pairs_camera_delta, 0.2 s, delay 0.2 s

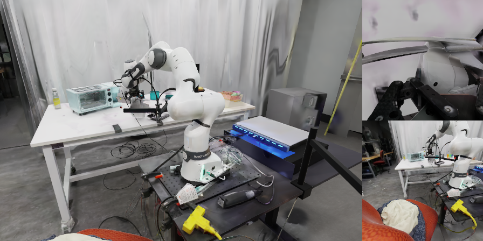R -351 -140 1587, -3 74 67, 99 -9 14, 74. Camera 592, 0 -93 -36

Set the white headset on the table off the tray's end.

position x=+0 y=+12 z=+11 rotation rx=+0.5 ry=+0.2 rz=+0.0 grip=-39
